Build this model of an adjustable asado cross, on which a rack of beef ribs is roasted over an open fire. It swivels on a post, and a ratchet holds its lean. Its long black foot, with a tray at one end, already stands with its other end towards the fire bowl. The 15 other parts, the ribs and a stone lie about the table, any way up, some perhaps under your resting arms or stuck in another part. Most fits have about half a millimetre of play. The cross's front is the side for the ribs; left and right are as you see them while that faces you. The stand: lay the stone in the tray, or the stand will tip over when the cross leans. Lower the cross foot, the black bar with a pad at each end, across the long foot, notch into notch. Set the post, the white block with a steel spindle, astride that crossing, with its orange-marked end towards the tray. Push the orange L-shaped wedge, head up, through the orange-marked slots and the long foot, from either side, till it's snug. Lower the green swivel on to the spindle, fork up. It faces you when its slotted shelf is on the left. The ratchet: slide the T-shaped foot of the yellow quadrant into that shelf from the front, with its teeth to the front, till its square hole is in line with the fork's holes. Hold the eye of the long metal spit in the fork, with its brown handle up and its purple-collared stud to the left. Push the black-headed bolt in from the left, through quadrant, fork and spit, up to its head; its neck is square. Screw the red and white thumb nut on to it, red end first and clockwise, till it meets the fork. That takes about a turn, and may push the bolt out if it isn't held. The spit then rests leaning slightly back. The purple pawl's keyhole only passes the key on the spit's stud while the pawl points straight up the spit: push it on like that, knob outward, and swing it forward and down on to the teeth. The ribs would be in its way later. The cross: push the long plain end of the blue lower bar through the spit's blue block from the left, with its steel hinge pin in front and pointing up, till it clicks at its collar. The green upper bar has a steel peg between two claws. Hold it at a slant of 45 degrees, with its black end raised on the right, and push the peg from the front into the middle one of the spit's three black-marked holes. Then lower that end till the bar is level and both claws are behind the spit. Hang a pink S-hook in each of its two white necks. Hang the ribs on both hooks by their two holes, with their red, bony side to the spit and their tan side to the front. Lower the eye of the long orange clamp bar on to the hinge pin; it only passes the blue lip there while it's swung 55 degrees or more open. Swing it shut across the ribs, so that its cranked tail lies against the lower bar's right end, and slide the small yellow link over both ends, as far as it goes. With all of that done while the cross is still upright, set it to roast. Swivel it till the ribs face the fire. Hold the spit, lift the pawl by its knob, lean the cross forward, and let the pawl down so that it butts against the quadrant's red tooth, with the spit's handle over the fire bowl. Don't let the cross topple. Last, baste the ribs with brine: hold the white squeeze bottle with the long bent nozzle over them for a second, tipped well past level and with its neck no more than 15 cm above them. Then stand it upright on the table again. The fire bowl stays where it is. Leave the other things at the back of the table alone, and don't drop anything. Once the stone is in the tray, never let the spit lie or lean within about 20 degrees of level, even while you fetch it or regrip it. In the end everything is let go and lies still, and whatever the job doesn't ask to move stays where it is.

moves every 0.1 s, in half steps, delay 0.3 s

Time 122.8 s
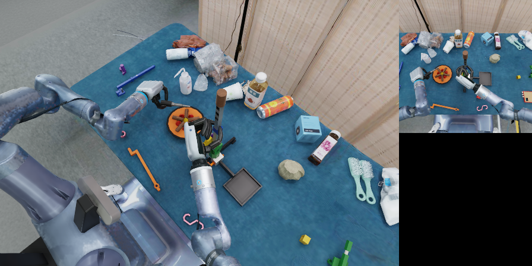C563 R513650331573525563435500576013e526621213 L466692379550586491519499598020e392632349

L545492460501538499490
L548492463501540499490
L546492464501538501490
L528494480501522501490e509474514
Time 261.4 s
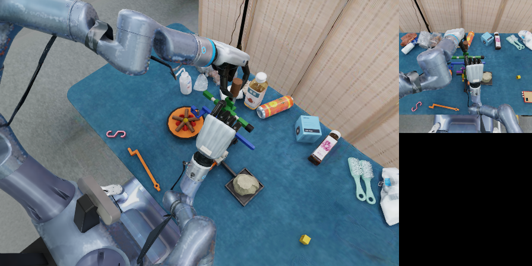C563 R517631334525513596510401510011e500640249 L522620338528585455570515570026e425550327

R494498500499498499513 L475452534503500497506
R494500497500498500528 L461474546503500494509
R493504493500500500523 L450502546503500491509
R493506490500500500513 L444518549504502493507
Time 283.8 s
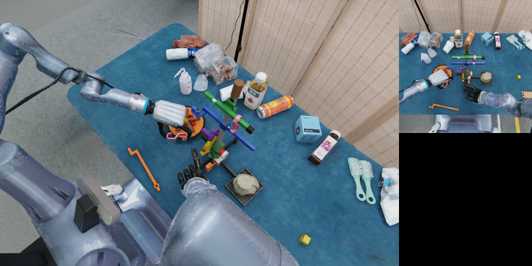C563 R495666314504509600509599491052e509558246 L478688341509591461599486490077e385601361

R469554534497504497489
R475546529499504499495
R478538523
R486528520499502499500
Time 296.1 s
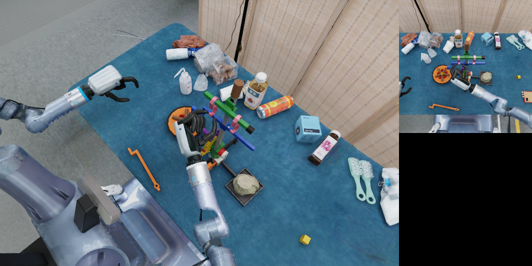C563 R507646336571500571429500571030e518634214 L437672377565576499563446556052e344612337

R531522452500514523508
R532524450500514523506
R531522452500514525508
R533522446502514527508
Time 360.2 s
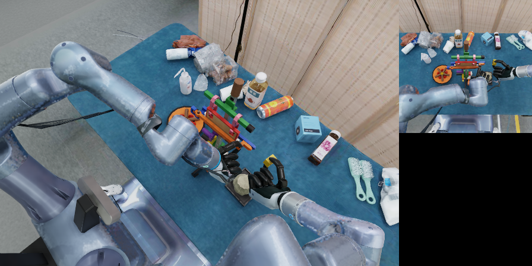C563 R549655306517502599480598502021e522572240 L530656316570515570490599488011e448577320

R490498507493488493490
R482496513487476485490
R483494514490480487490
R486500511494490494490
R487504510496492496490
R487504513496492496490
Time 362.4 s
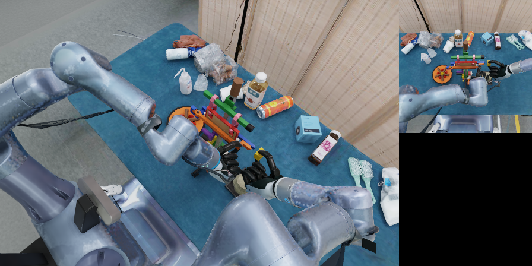C563 R543656311500508600488599492021e519573246 L529656317570515570490599489011e448577320

R478494517 L506496494
R478492517 L510494493
R475492520504498504490 L510492490
R473490522504498504490 L510492490
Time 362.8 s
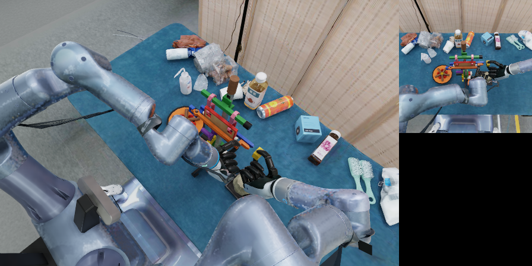C563 R542657312501506600486599494021e520574246 L528657318569516571489599489011e447577320

R471490522504498507490 L511492489
R469490523504498507490 L513492487496502496493
R466490526504498507490 L514492486496502496493
R465488527506496508490 L515492484494502494493
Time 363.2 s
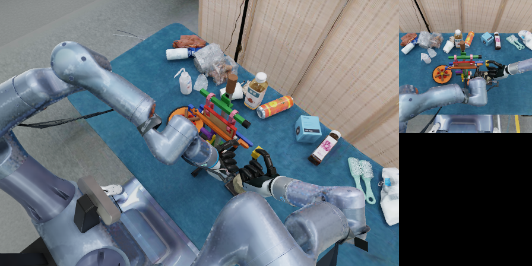C563 R541657313501507600487599493021e519573247 L528657318569516571488599490011e447577320

R466488523506496508490 L517490480496504493493
R466488520504496510490 L518490479496504493493
R466488520504498510490 L518490479494504494493
R466488520506496508490 L518490479494504494493
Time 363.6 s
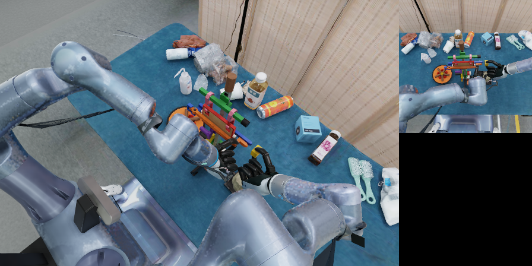C563 R541658314501507600488599493021e518573248 L527657320568516571487599490011e447577320

R466488520507496510490 L517490477494502492493
R468488519506498511490 L520490477494502492493
R469488517506498511490 L520490477493504493493
R468488519504496510490 L520490477493504493493
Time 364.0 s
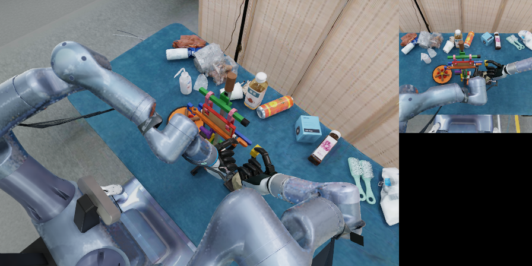C563 R541658314501507600489599493021e518573248 L527657320568516571487599491011e447577320

R468488519504496510490 L518490476493504493493
R468488519506496511490 L518490476494504494493
R468488519506496511490 L518490476494504494493
R466488517506498511490 L518490476496504493493
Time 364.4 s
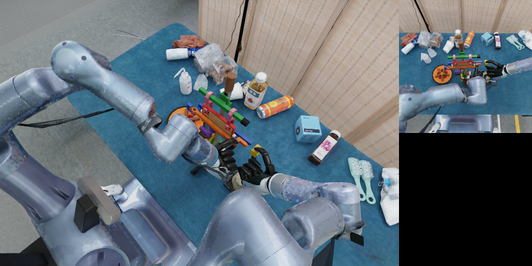C563 R541658314501507600488599493021e518573248 L527657320568516571487599491011e447577320

R466488517506498508490 L518490476494504492493
R468488519506496508490 L518490476493504493493
R468486519504496510490 L520490477493502493493
R468488519506496511490 L518490476493502493493
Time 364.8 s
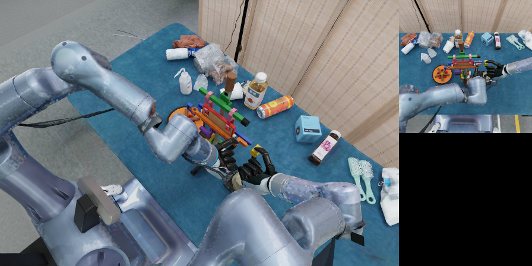C563 R541658314501507600488599493021e518573248 L527657320568516571487599491011e447577320

R466488517506496511490 L518490476494504494493
R466488517506496511490 L518490476494504494493
R466488517504496510490 L518490476496504493493
R466488517504496510490 L517490474496504493493
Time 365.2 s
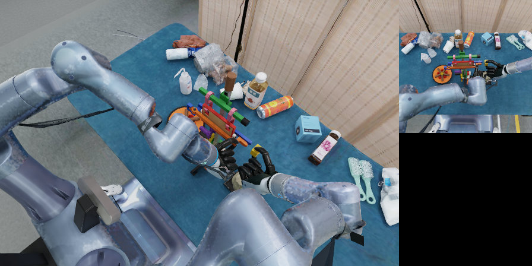C563 R541657314501507600489599493021e518573248 L527657320568516572487599490011e447577320

R466488517504498510490 L518492476496504493493
R466488517506498511490 L518492476494504494493
R466488517506496511490 L518490476493504493493
R466488517506496511490 L518490476493504493493
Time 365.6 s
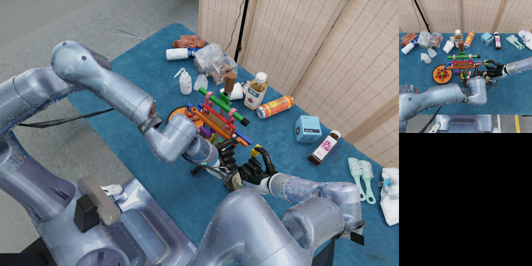C563 R541658314501507600489599493021e518573248 L527657320568516572487599491011e447577320

R466488517506496511490 L518490476493504493493
R468488519506496508490 L518492476496504493493
R468488519506496508490 L518492476496504493493
R468488519504498510490 L518490476494504494493
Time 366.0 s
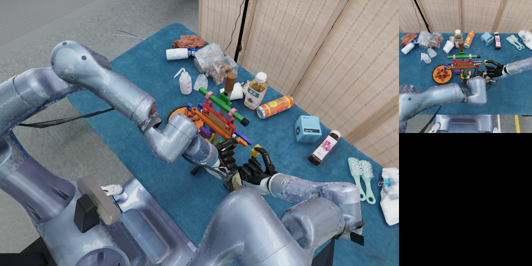C563 R541658314501507600488599493021e518573248 L527657320568516571487599491011e447577320

R468488519506498511490 L518490476493504493493
R468486519506496511490 L518490476493504493493
R468486519507496510490 L518490476493504493493
R469488517506496508490 L518490476493504493493
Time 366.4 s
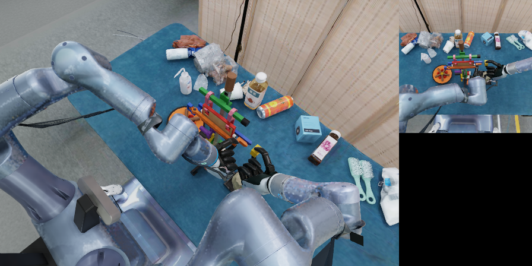C563 R541658314501507600488599493021e518573248 L527657320568516571487599491011e447577320

R469488517504498510490 L518490476494502494493
R469488517504498510490 L518490476496502493493
R466488517504496510490 L518490476494504492493
R466488517506496508490 L519490474494506492493
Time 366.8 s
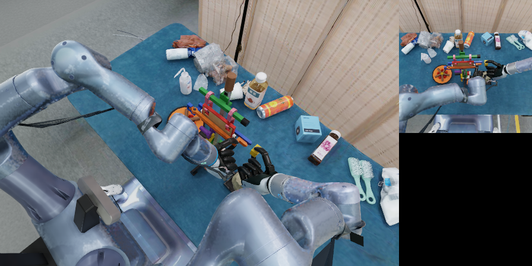C563 R541658314501507600488599493021e518573248 L527657320568516571487599491011e447577321

R468486519507496510490 L520492477493504493493
R469486517506496511490 L520492477493504493493
R469488517504496510490 L520490477493504493493
R466488517504498510490 L518492476494504494493
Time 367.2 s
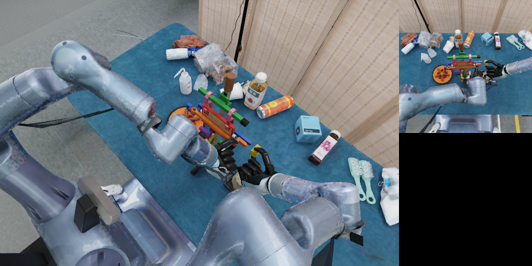C563 R541658314501507600489599493021e518573248 L527657320568515571487599491011e447577321

R466488517504496510490 L518492476494504494493
R466488517506496511490 L518490476494502494493
R466488517506496511490 L517490474494504494493
R466488517506496511490 L517492474494504494493
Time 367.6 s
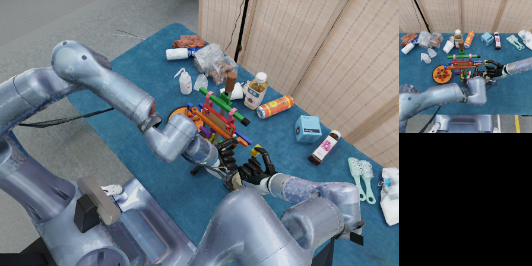C563 R541658314502507600489599493021e518573248 L527657320568516571487599491011e447577321

R466488517506496511490 L517492474494504492493
R466488517506496511490 L518490476494504492493
R466488517504498510490 L518490476494504494493
R468486519506498508490 L518492476494504494493
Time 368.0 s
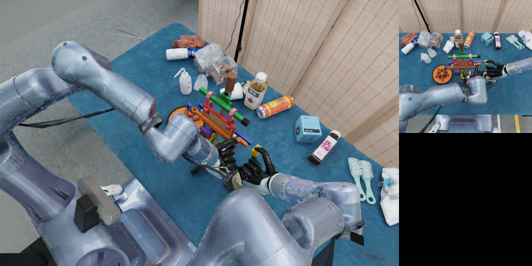C563 R541658314501507600489599493021e518573248 L527657320568516572487599491011e447577320

R468486519507496510490 L518492476493504493493
R468486519506496511490 L518490476493504493493
R468488519506496511490 L518490476493504493493
R466488517504496510490 L518492476494504494493
